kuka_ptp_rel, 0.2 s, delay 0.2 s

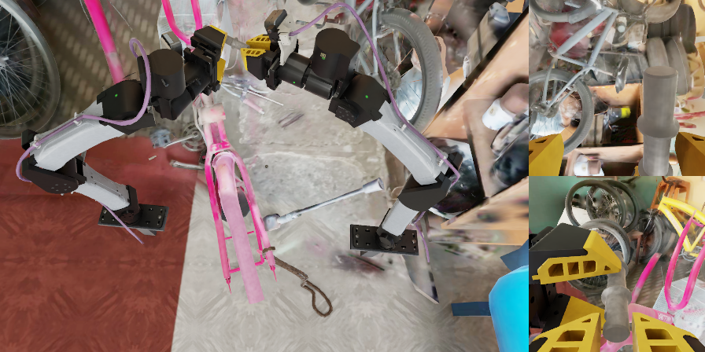R joints 62 98 122 -25 -4 0, 226 41 719, 42 91 -3, 91 -42 1, 16. L joints -68 80 103 -31 -44 -90, 241 102 696, 91 -41 -10, 5 -13 99, 68. Camera -264 -29 1221, 40 2 -92, 9 -100 2

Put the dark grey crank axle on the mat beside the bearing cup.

R: GRIP(0.0)
L: PTP_REL {A1 -0.15, A2 1.11, A3 0.72, A4 0.63, A5 -0.17, A6 0.21}
L: GRIP(68.6)
